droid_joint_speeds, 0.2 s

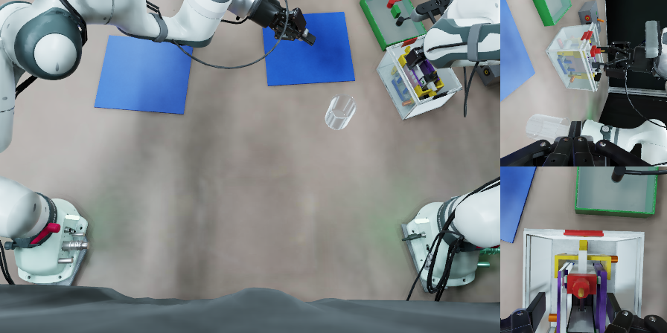R joints 25 -4 -20 -152 1 153 -19, 446 -478 131, 8 5 -100, 38 -92 -1, 70. L joints -20 53 -34 -80 -58 135 25, 468 -158 201, -33 -87 -36, -12 -34 93, 0. Camera -172 1 1146, 29 0 -96, 1 -100 1

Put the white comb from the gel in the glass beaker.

[0.00, -0.02, 0.07, 0.08, -0.01, -0.19, 0.10, 0.20, 0.00, 0.00, 0.00, 0.00, 0.00, 0.00, 0.00, 1.00]
